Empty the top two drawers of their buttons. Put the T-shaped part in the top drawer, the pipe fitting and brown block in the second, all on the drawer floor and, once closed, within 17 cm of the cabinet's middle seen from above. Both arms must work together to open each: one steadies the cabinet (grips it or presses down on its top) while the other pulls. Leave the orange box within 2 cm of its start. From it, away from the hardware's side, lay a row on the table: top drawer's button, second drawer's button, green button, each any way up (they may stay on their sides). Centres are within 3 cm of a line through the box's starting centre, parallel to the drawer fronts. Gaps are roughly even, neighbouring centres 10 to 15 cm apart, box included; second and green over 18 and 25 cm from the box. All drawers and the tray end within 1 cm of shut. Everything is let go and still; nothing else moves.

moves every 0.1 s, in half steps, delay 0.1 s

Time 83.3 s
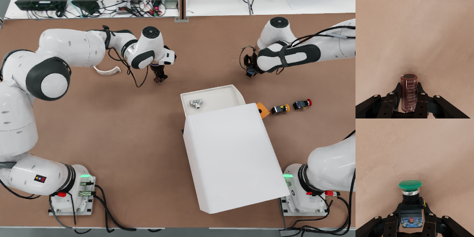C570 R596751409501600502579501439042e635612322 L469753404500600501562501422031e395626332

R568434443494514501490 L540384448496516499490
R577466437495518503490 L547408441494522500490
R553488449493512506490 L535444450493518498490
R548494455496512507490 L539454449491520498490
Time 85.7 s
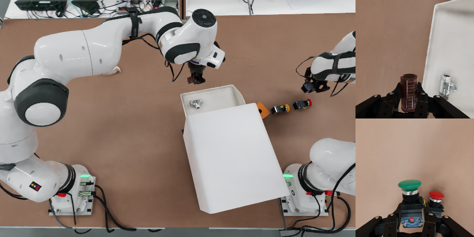C570 R661740374503600498536497407041e638595290 L516703369499600504531504405031e409618315

R557490479503512505490 L566488450491514498490
R568490474503514505490 L572488444491516498490
R551490483503510505490 L559492456493514498490
R553498482503512505490 L561502456494514500490
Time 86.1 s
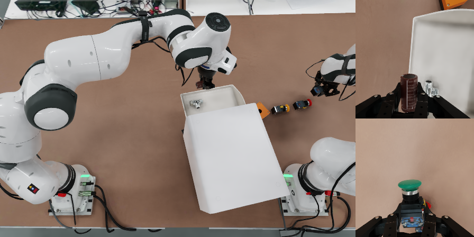C570 R671740369502600498528497404041e639594288 L525701360500600502527502404031e414621313

R555508482505514505490 L561514456494514500490
R564516477505516505490 L567522448496514499490
R548514486503512505490 L554520461496512499490
R526536497504504507460 L537536476496508501490
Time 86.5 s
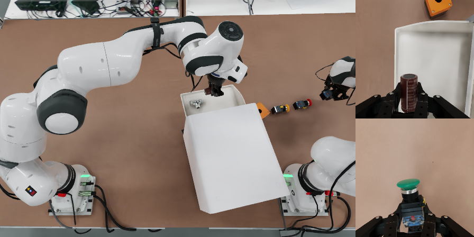C570 R681741363503600498519498402040e641594288 L533704353500600502521502402031e420625312

R509552510504500507460 L519548493
R498564517504496507460 L509554502
R500566516501496506490 L507552504
R503558518499496504490 L509540504
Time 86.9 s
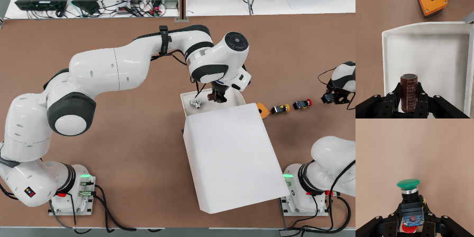C570 R682747362501600500517500402040e644596290 L535711351498600501520501402031e423629313

R504550517 L509532502
R505540519 L506526500
R504534524 L504522501
R505530526 L502520500
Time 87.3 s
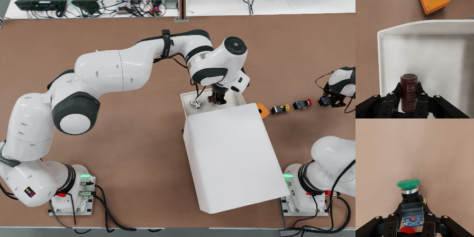C570 R682752361501600500519499402040e648597293 L536716352499600500520500402031e424631314

R503530526 L502522500
R503532526 L500522500
R503530526 L500520500
R503526526 L500514500
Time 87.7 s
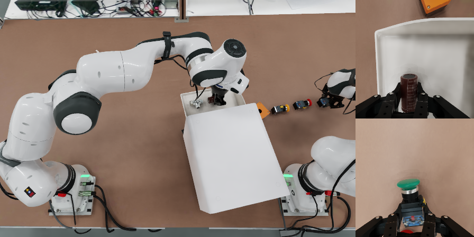C570 R682754361501600500519500402040e650598295 L536718352499600500520500402031e424632314

R503520526 L500508500
R505516526 L500504500
R505512526
R505512526
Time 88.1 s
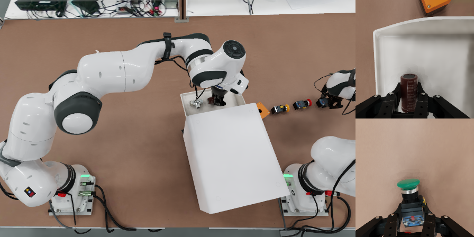C570 R682756361501600500519500402040e651599296 L536719352499600500520500402031e424632314

R504512524
R502512524
R502514524
R502514524 L496498501
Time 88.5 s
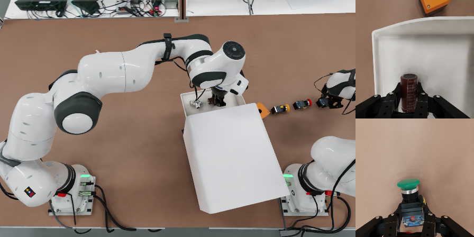C570 R682756361501600500519500402040e651599296 L536720352499600500520500402031e424632314

R504512524 L496496501
R504514524 L496496501
R504514524 L496496501
R504514524 L496496501
R504514524 L496496501
R502514524 L496496501
R501512520 L498496499
R502510514 L498496499
R502506508 L497498497
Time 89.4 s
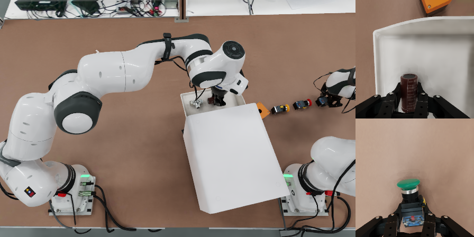C570 R682757364500600500519500402040e652600298 L536720352499600500520500402031e424632314

R501504506 L497498497
R501502504
R501502504
R501502504
R501502504
R499502504
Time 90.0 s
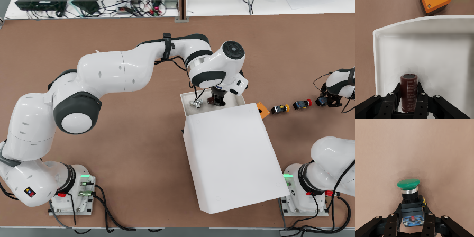C570 R682757364500600500519500402040e653600298 L536720352499600500520501402031e424632314

R499502504
hold
hold
hold
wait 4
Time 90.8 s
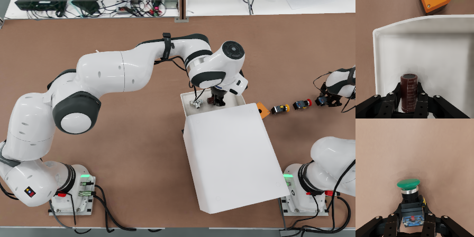C570 R682757365500600500519500402040e653601299 L536719352499600500520501402031e423631314

R500500498500500500524 L502502500500500498524
R500498498500500500524 L502502500500500498524
R500498498500500500524 L500500500498500500524
R500498498500500500517 L500500500498500500517
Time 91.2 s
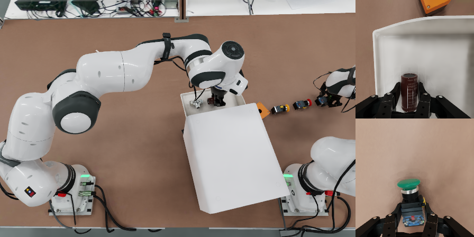C570 R682757365500600500519500402052e653601299 L536720352500600500519500402043e423631314

R500498498500500500505 L500500498498500500505
hold
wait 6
R500472498 L500466498
R500444498 L500430498
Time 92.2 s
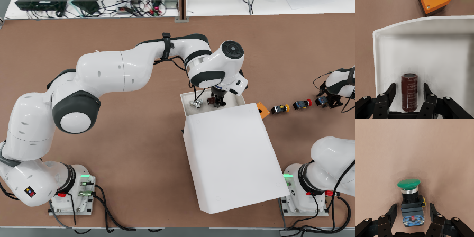C570 R682757365500600500519500402064e652600298 L536719352500600500519500402055e423631314

R500406498500500500526 L488404509493498498500
R498374499500500502526 L476394519486498493500
R495364497502498501525 L460426531476496488500
R494368493502496501513 L450462540469494485500
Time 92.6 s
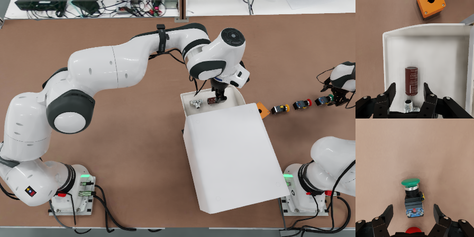C570 R683744365501600498518498402089e646596291 L534705353503600495520494402055e419628315

R492390492 L450494538467494486500
R490400492 L443514537463494483460
R489404497503498505500 L441520536460494479460
R489428499503498505500 L459516525471496483460
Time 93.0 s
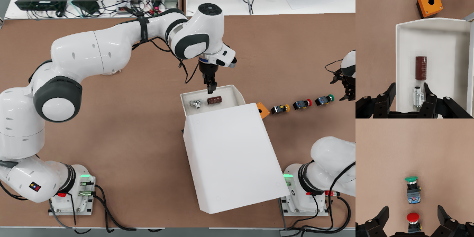C570 R684729364502600498518498402090e636593282 L525704360511596476521474406039e411626322

R490438502503496505500 L455516532468494481469
R490446502503496505500 L455516532464494480484
R488460503504496507500 L471514524471494483494
R489472505504496507500 L465524532466494482500
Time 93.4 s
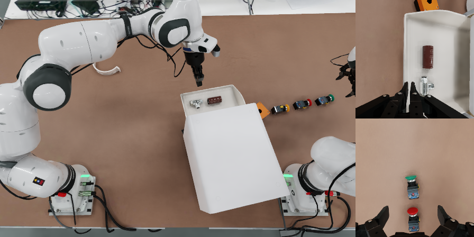C570 R684721364503600498518497402090e631592277 L517705366519591463520460411008e403626327

R488484503506496507500 L461532533462494479500
R490490502504496507500 L468544527455492476500
R490492502504496507500 L475554525450492474500
R490492502504496507500 L494564508450492474500
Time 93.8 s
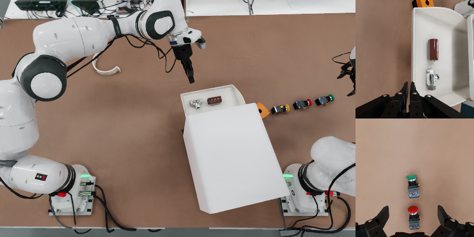C570 R683720364503600498518497402090e630592276 L508710372530579446518440422008e396631335

R490492502504496507500 L511568495450492474500
R490492502504496507500 L528550464456498482500
R491492504504498507500 L536530437462502489500
R491492504506498507500 L541510417469506493500
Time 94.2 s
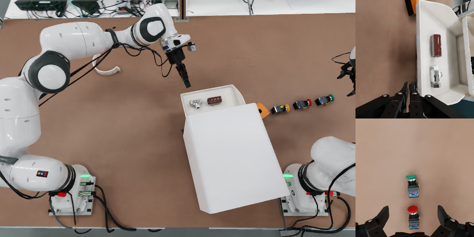C570 R683720364502600498518498402090e630592276 L507720367537562431513423438008e393640341

R495492503503498505500 L539500410474506496500
R494492501503496503500 L529498420479506499500
R494492501 L525502413478506502500
R494492501 L526504407476506502500
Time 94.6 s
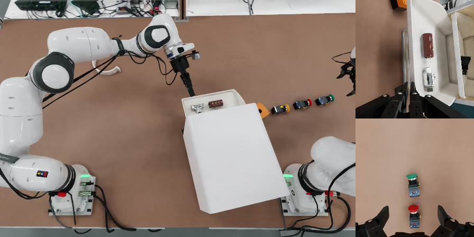C570 R683719364501600498518498402090e630592276 L511719356536553423508416446008e394644342

R494492501 L523508414476506504500
R494492501 L524512407476506504500
R494494501 L525512403474506505500
R496496501 L523512412477504506500
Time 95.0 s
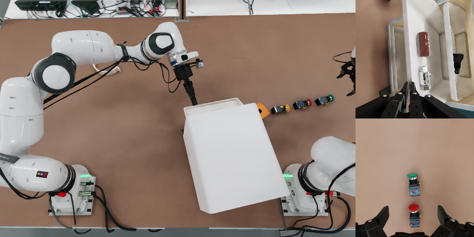C570 R683719364500600499519499402090e630592276 L514718343533546417505412453008e395644342

L524512407475504506500
L523512405475506506500
L522512416477504508500
L520512425479504507500
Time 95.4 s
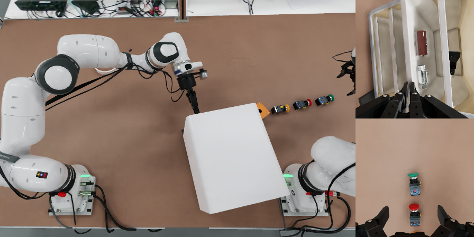C570 R682718365500600500520499402090e630592276 L516718332530538412504408461008e397646342

L520512433481502507500
L515512453485500508500
L513510470489498507500
L510510483492498508500
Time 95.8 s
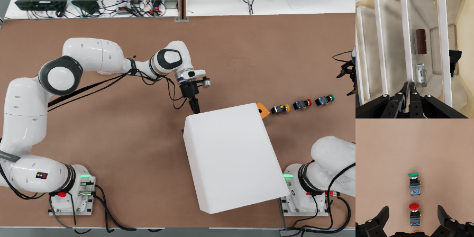C570 R682718365500600500520500402090e630592276 L517719324527532409503406467008e398647342

L509510487494498508500
L502502516494498508540
L495496545494498508540
L494494555494498508540
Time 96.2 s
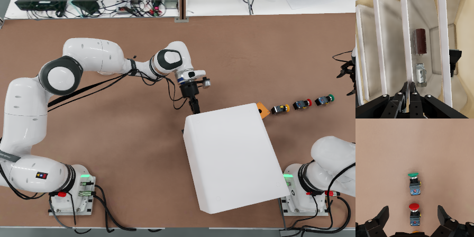C570 R682718365500600500520500402090e630592276 L517718325527532409503405468021e398648342

L492488572494496508540
L492486572496496507540
L492486566496496507540
L492490558496498507533
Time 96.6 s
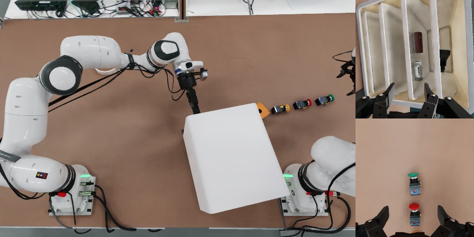C570 R682718365500600500520500402090e630592276 L514713335527531409503405468069e398649343

L495498545496498507521
L497504538498498509509
L500510531498498509500
L501510527498500509500
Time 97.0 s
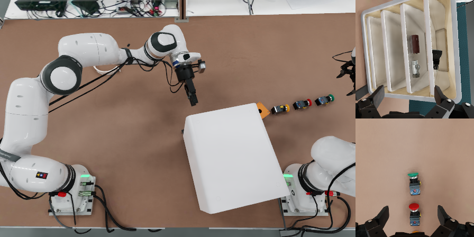C570 R682719364500600499520500402090e630592276 L513710340528530409502405469090e398650343

L500512525498500509500
L500514525499500511500
L502516522499500511500
L504518522501500510500
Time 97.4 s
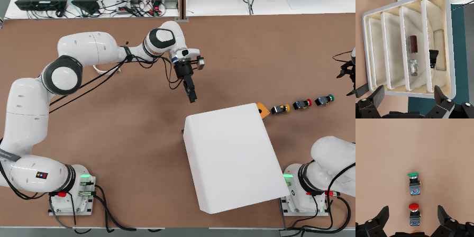C570 R682719364500600499520499402090e630592276 L512707343528529409502405470090e398651344

L504520517501500510500
L507524513501500510500
L508526508501500510500
L507528504501500510500
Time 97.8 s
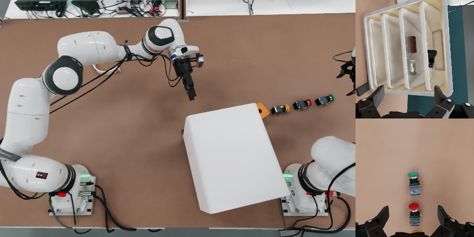C570 R682719364500600499520499402090e630592276 L511706345528529409502404471090e398652344

L507528504501500512500
L507526504503500512500
L507526504503500512500
L507526504502500510500
L505526505502500510500
L505526505502500510500
L505526505502500510500
L505526505502500510500
L505526505502500510500
L507522504501500510500
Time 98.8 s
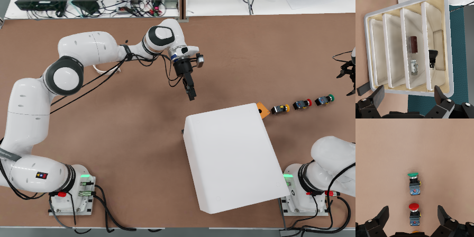C570 R682719364500600499520499402090e630592276 L511708346528530409503405470090e399653344

L507516502500500506500
L504508501
L502504501
hold
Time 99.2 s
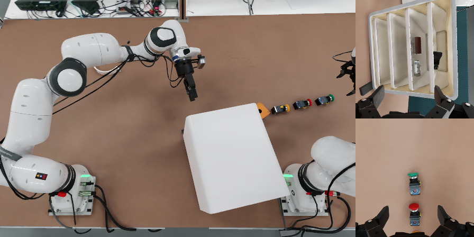C570 R682719364500600499520499402090e630592276 L512710346527530409505405470090e400655344

hold
hold
hold
hold
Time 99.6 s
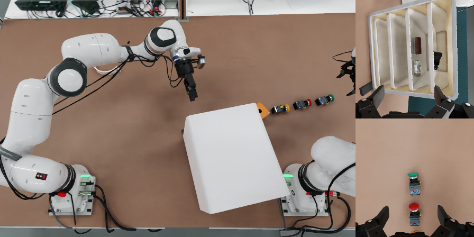C570 R682719364500600499520499402090e630592276 L513710346527530409505405470090e400655344

done
